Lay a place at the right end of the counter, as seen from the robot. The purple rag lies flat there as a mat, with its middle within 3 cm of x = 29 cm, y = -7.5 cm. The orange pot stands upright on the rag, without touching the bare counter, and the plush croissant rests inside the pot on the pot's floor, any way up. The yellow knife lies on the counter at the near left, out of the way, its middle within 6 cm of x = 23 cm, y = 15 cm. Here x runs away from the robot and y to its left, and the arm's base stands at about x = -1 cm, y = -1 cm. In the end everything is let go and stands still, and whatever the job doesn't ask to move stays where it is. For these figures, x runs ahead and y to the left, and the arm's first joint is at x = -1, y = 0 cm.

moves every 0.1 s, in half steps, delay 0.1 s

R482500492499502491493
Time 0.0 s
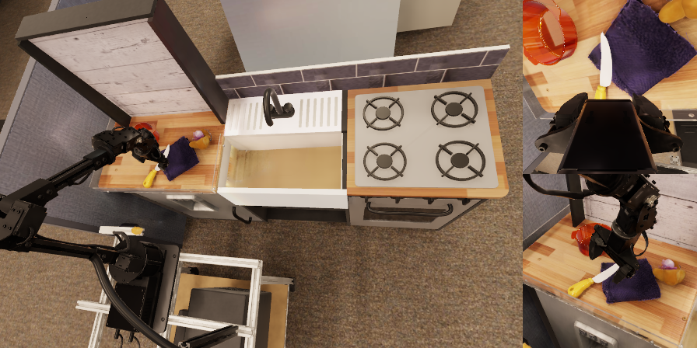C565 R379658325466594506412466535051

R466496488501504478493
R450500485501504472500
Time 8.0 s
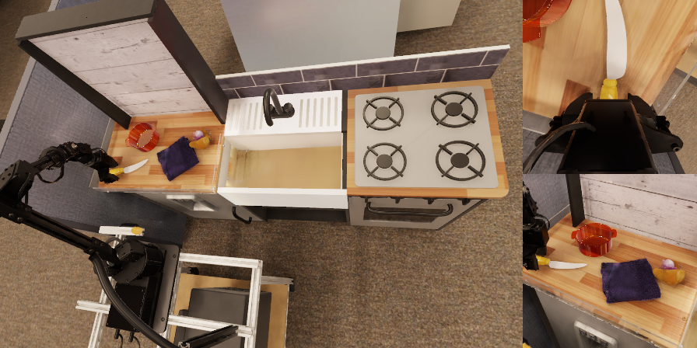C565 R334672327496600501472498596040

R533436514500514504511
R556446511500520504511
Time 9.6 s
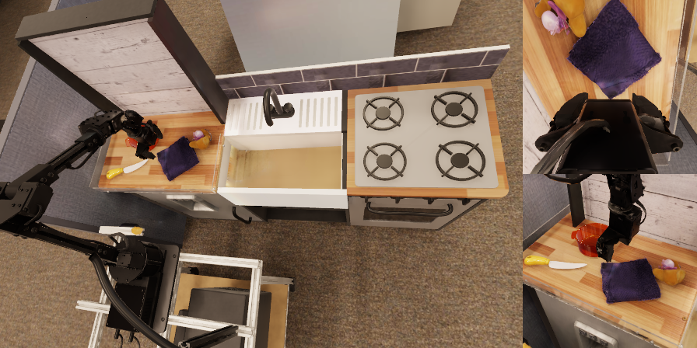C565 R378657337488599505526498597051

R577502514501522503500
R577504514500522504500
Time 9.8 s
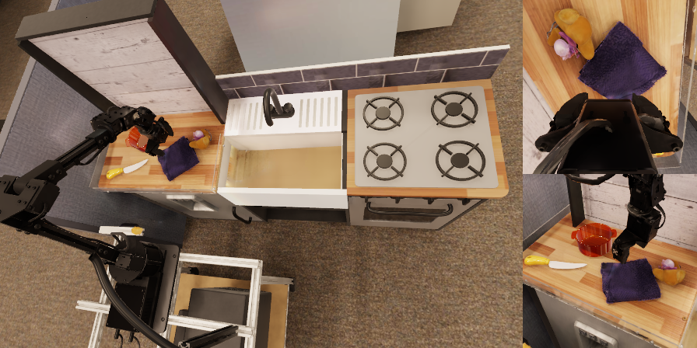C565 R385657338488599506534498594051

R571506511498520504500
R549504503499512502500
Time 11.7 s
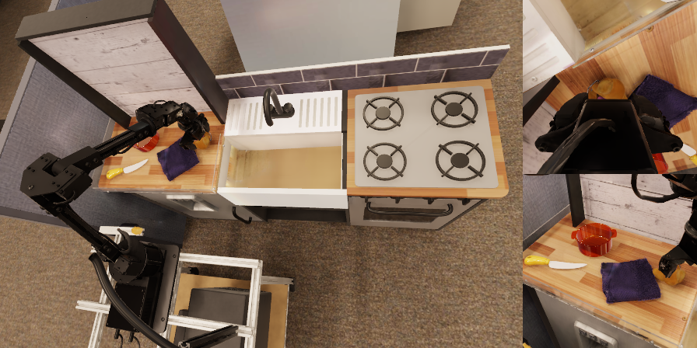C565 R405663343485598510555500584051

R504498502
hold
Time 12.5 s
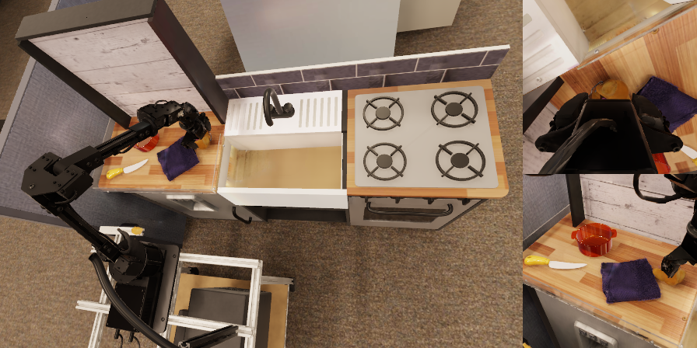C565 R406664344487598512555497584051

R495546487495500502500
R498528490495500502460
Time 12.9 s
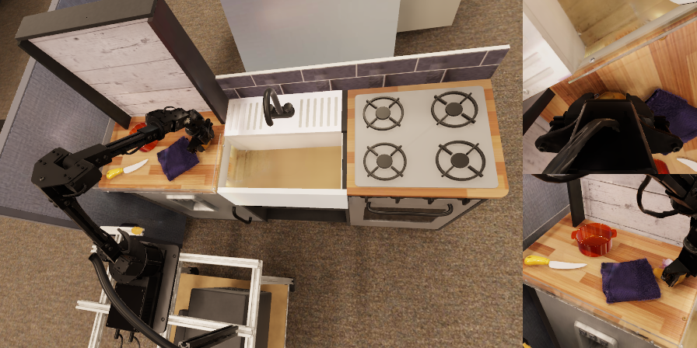C565 R406671343487598511555498584036

R496504494497500501467
R495504496497500501467
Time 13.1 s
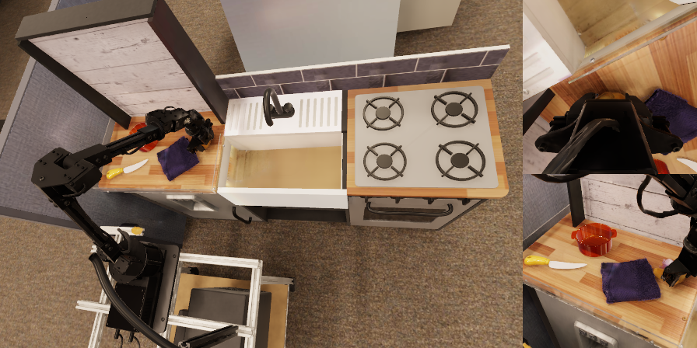C565 R406671343487598511555498584034

R496504494497500501467
R501466498500502500490
R503426503502502496490
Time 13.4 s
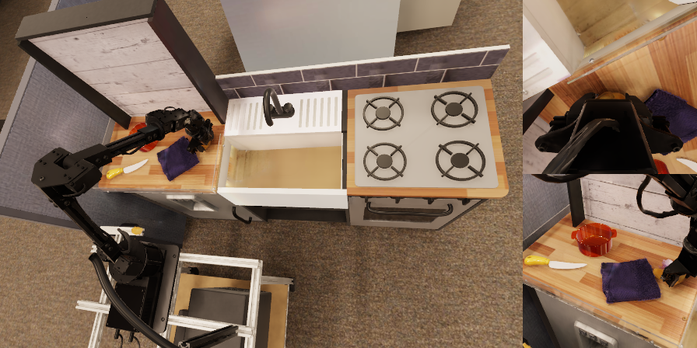C565 R406671342486598510554499584034

R504440506
R504470506
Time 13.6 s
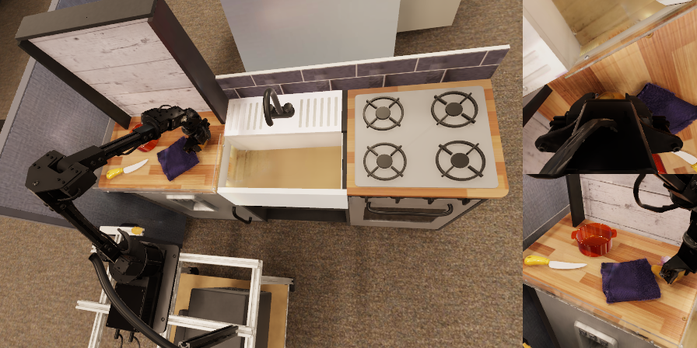C565 R406666342486599509555500584034

R502490501
R500492500
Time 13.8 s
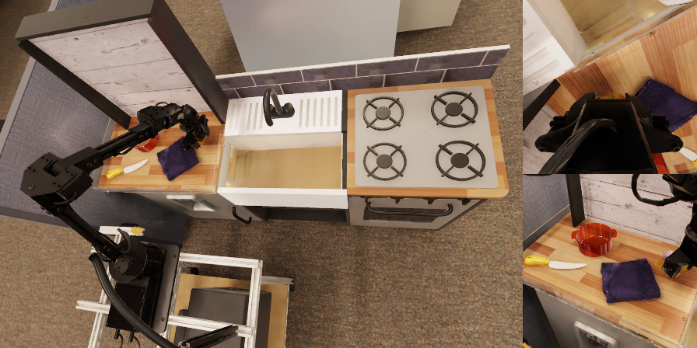C565 R406664342487599511555498584034

R500494500
R500492500
R500492500
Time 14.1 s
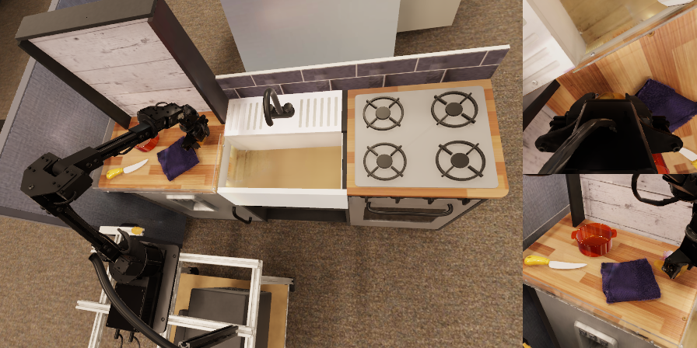C565 R406664342487599510555499584034

R499494502
R499496502
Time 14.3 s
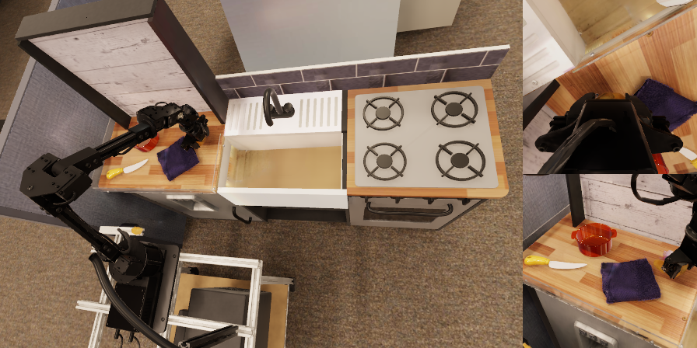C565 R406664342487599510555499583034

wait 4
R489492504497490497490
R477484508496480494490
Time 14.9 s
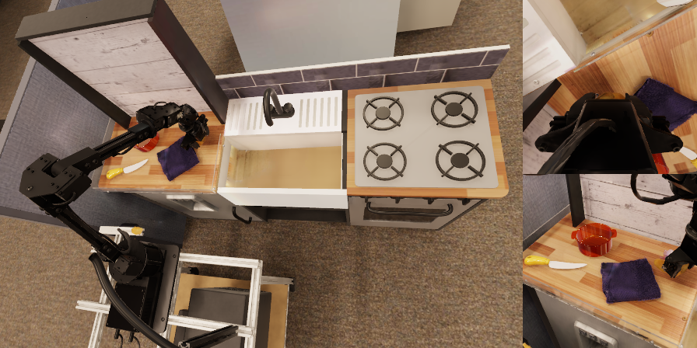C565 R406663342487599510554499584034

R465476511496474489490
R458472512493466486490
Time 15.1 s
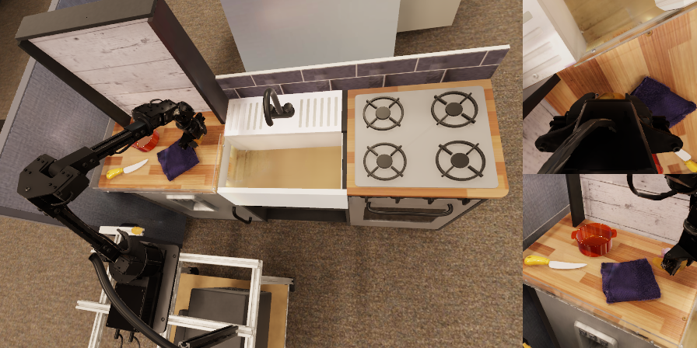C565 R405662342490599507548499587034

R455474513496466485490
R454476515497466486490
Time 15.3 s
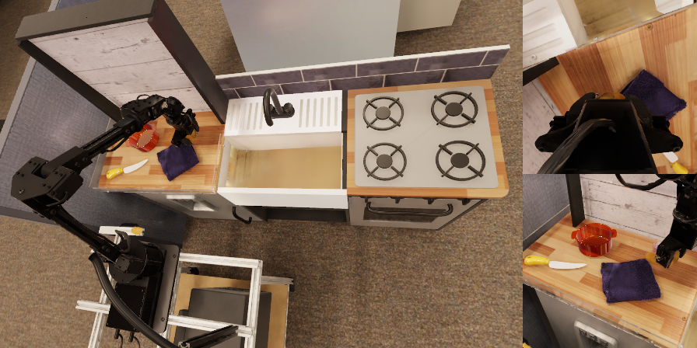C565 R400658343496600503535499594034

R453480513496464485490
R453482513496462485490
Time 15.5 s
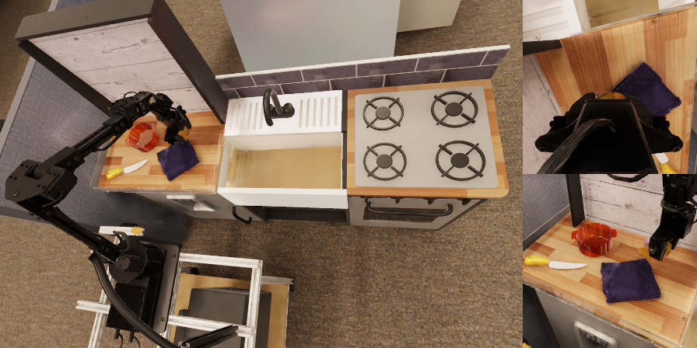C565 R397657344500600501527499596034

R451484514497462486490
R450486515500462485490
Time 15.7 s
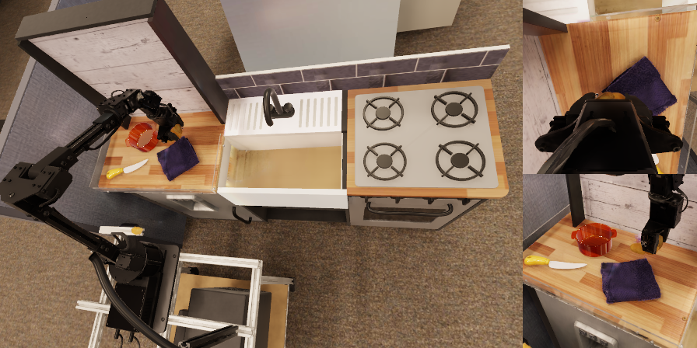C565 R393655344505600500515499599034

R449488513501460483490
R447490512499460482490
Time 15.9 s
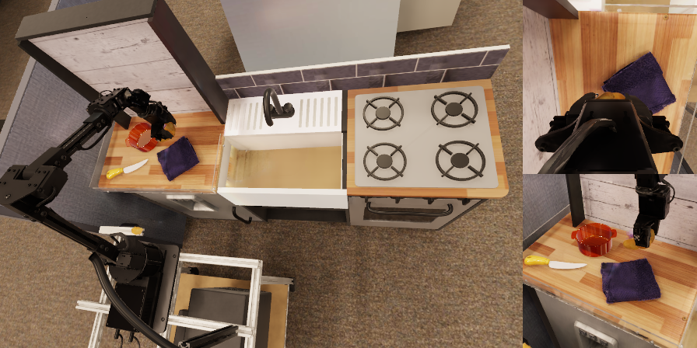C565 R389654346511599501503499600034

R445492516503462484490
R445494518504462486490
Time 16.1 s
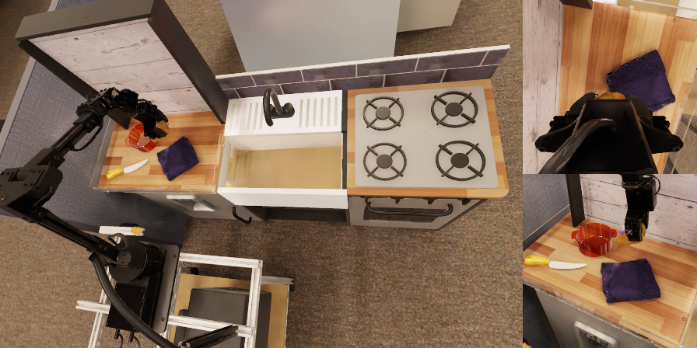C565 R384653347518598502490499600034

R447506512502462486490
R447516506498462484490
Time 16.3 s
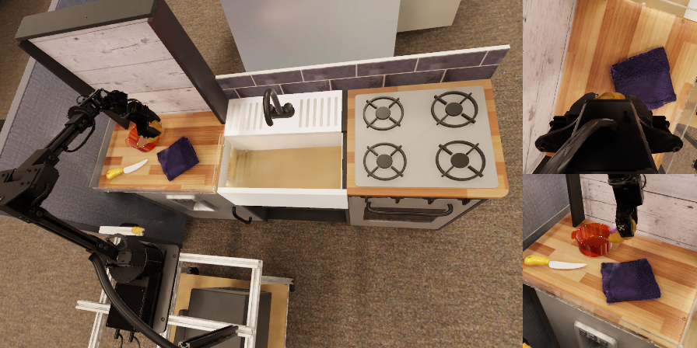C565 R380652348523597505478500598034

R446514509502460486490
R446512514506462487490
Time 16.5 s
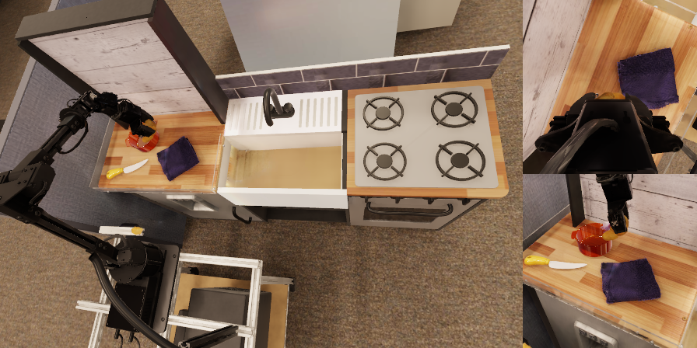C565 R374651349528595511464500593034

R466510507503476493490
R470514504501478494490
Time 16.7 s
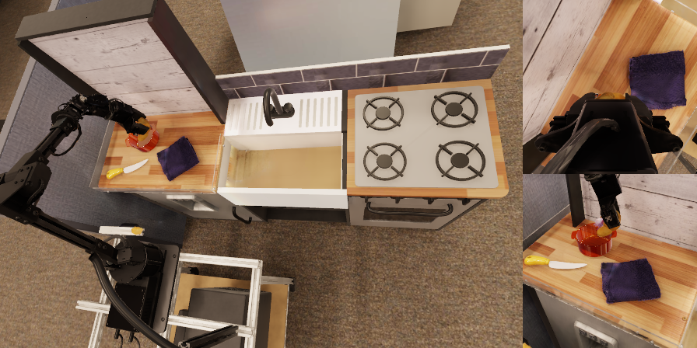C565 R371651351530594515457499590034

R471516507501476492490
R467518505501474492490
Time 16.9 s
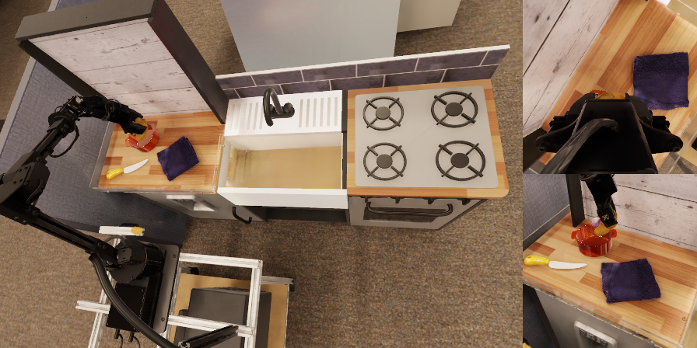C565 R370651351532593519452499588034

R476518500500482496490
R482520501500486496490
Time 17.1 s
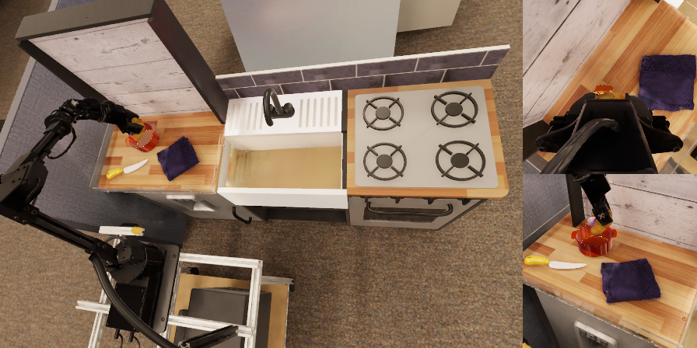C565 R367651352533592522446499584034

R484522502500486496490
R480524500502486496490
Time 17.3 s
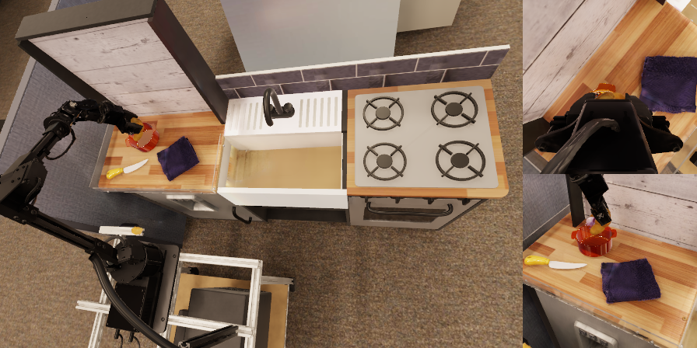C565 R366652352534591524443499582034

R482522501502486496490
R482522501499486497490
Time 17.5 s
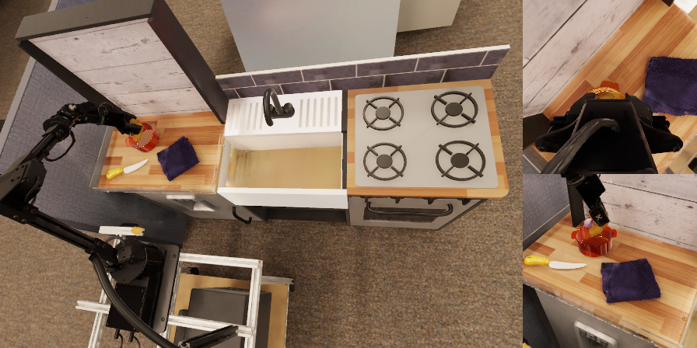C565 R365653353534590527439499579034

R484522502501486498490
R489520500499490497490
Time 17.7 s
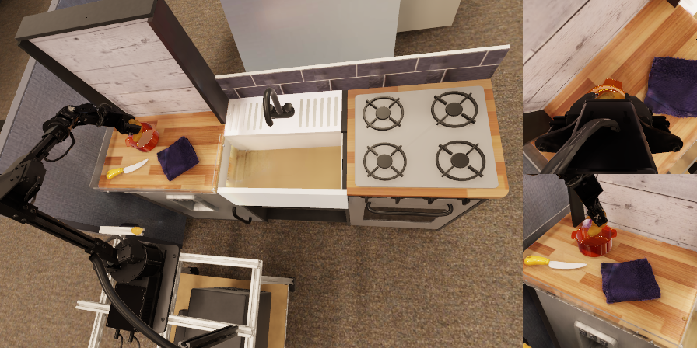C565 R363654353534590529436499577034

R493516497
R494514498
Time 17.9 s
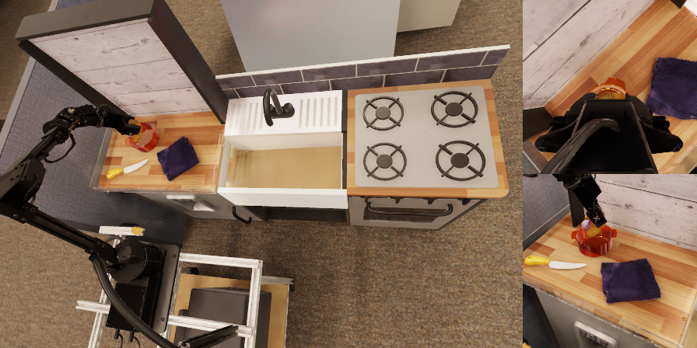C565 R363654353534589530434499575034

R494514498
R494514498
R496512498
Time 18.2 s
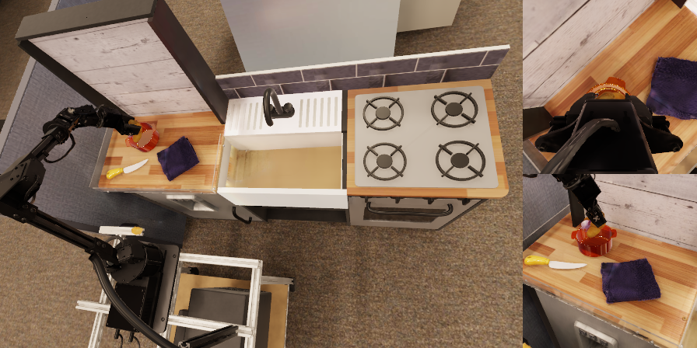C565 R363655353534589530434500575034

R499510497
R498506499
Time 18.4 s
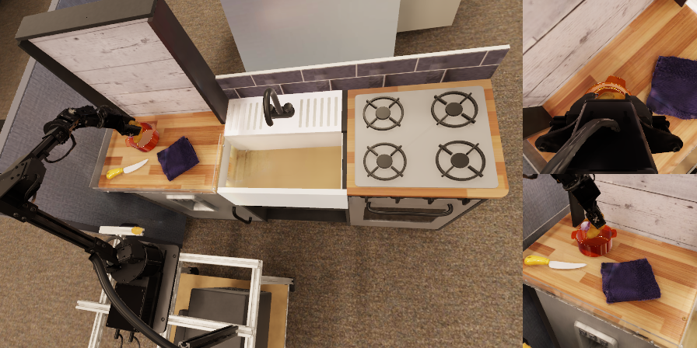C565 R362655353534589529434500575034

R498504499
hold
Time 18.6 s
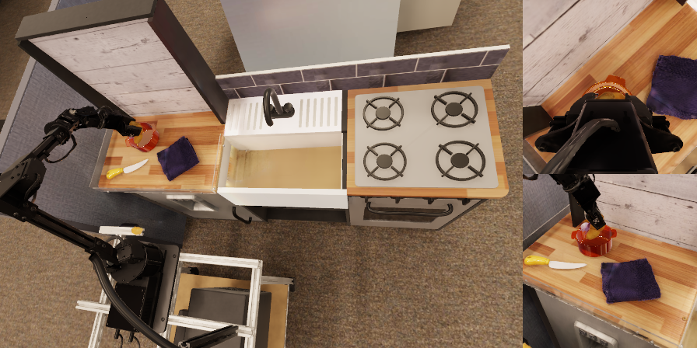C565 R362656353534589529434501575034

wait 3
R500512500
R500526500
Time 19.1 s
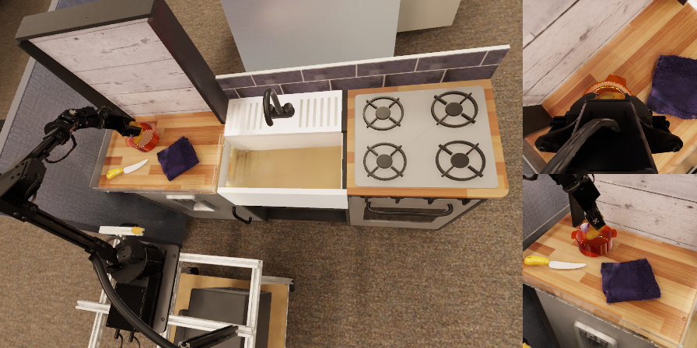C565 R362656353533589530434500575034

R505530498
R509524499
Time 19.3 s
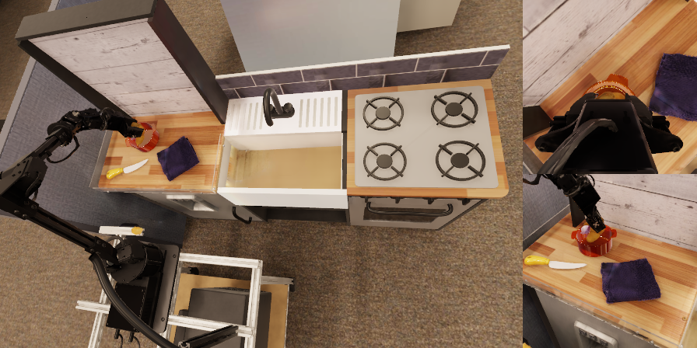C565 R362659353533589530433500575034

R508518501500502500490
R508516501
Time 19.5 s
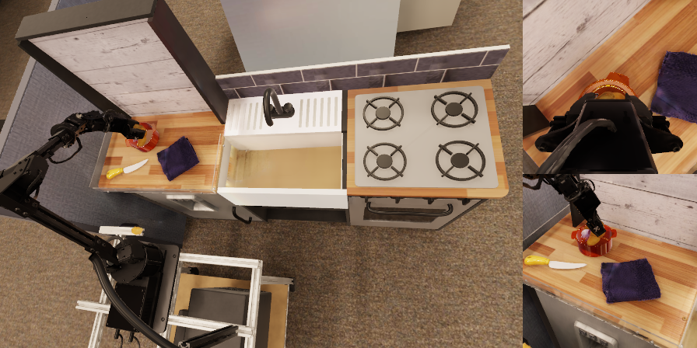C565 R362661353533589530433500574034

R504514500
R504516500
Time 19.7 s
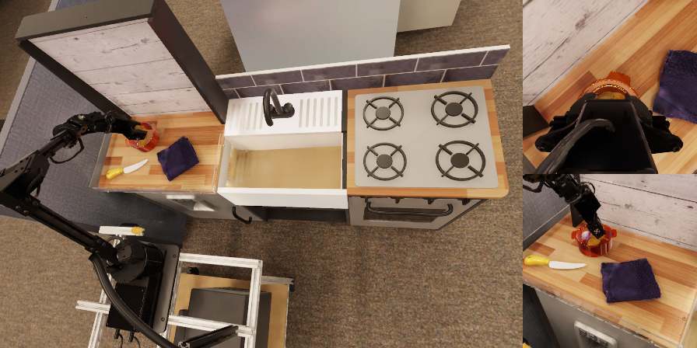C565 R362662354533589530433500574034

R504516500
R504514500
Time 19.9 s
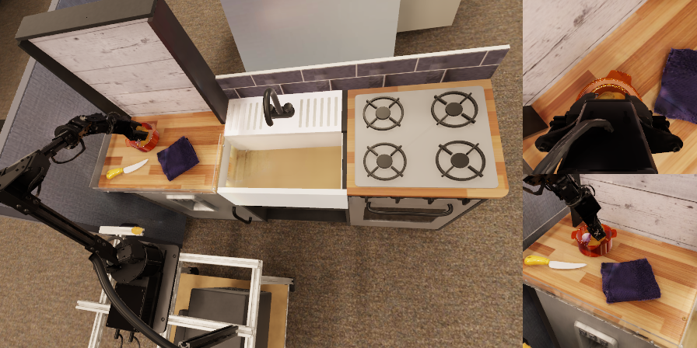C565 R362664354533589530433500574034

R505508498498502499514
R504502500498502499511
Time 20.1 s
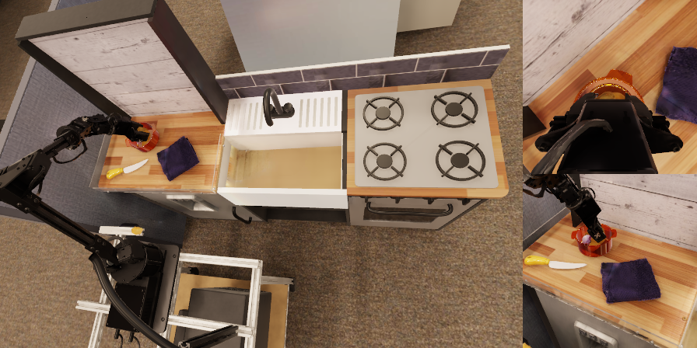C565 R362665354533589530433500574035

R504500500500502500508
R504500500
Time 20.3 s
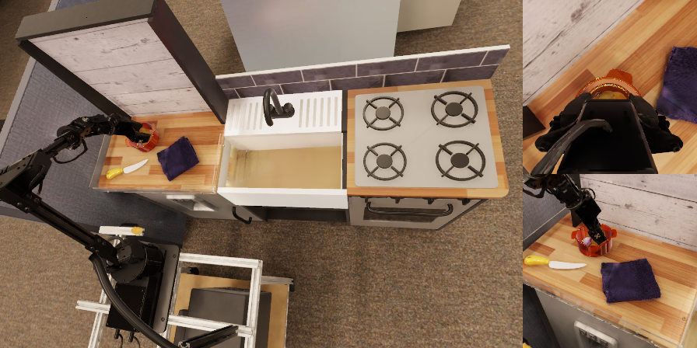C565 R362665354533589530433500574044

R504500500
R504500500
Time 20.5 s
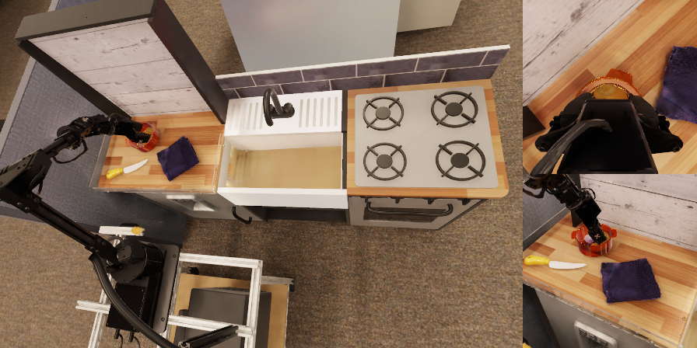C565 R362665353533589530433500574044

R504500500
hold
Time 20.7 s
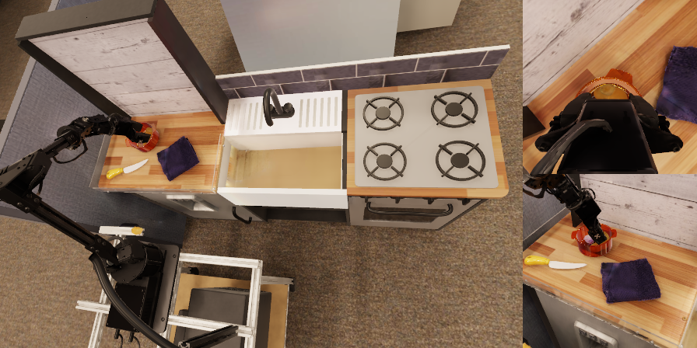C565 R362665354533589530433500574044

hold
hold
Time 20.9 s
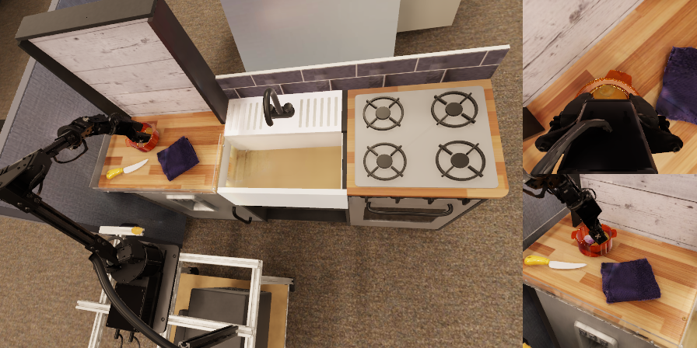C565 R362665354533589530433500574044

hold
R508472492497500503500
R513444486493498506500
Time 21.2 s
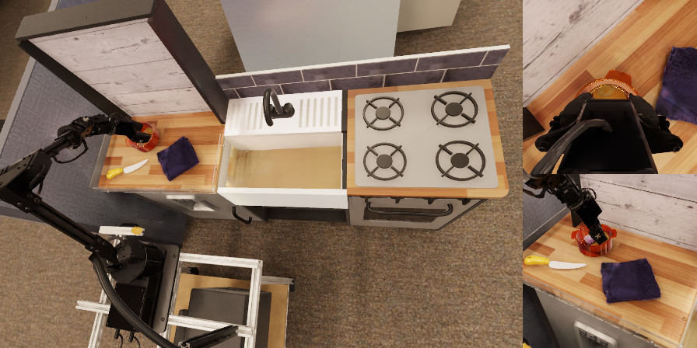C565 R362665353533590529433500574044

R532450472490496513508
R549468462489494519508
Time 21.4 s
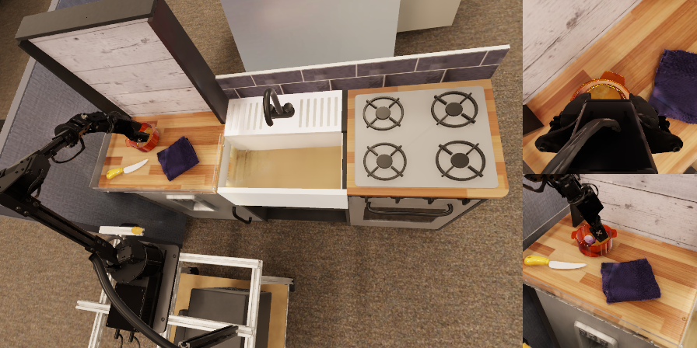C565 R364661352530592527432501573045

R558482455488496519500
R558490455486498518500
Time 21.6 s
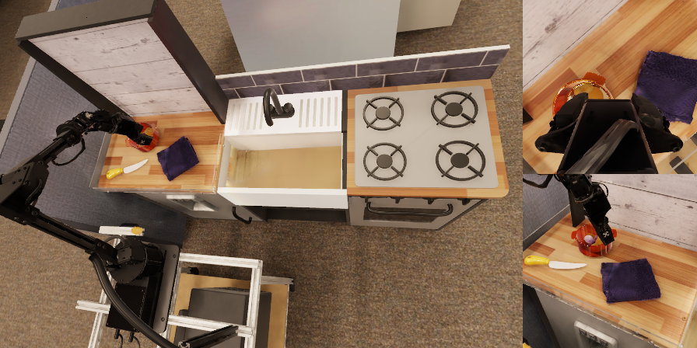C565 R371659345523595519430503571051

R554496456486498518500
R551500457487498516500
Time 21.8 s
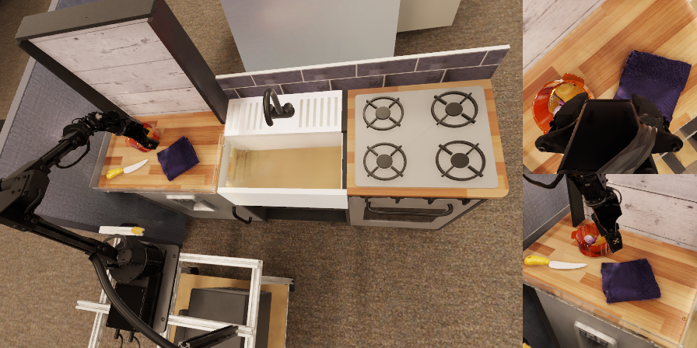C565 R375659342518597515428502570051

R537496470491498511500
R527506477492500509500
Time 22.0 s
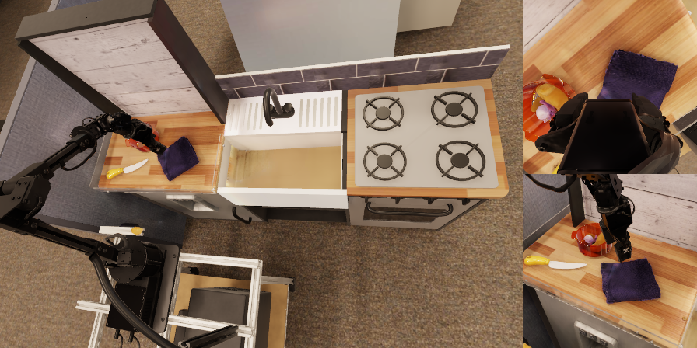C565 R380660339513598512427501569051

R520516478491498511500
R518518479489498510500
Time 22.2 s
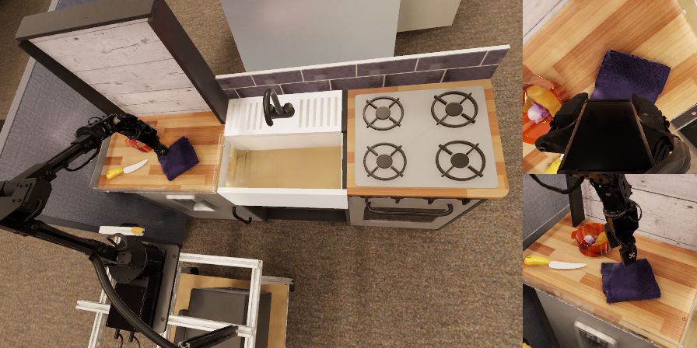C565 R382660337510599509427501568051

R513516484492498508500
R511516485492498508500
